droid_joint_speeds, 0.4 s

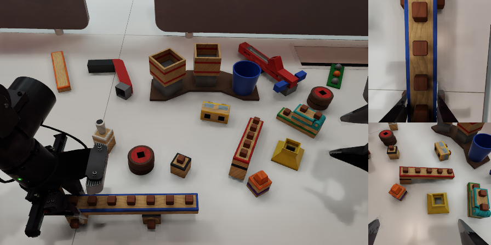R joints -14 67 46 -48 -49 -64, 259 -233 143, 39 68 -62, 86 -50 -2, 88. L joints -12 69 40 -54 18 76, 180 209 56, 0 -34 -94, -100 -2 1, 31. Camera -74 40 533, 68 -2 -74, 0 -100 2

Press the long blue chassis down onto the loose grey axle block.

[0.00, 0.00, 0.00, 0.00, 0.00, 0.00, 0.00, 0.01, 0.02, -0.03, 0.05, 0.00, 0.01, 1.00]
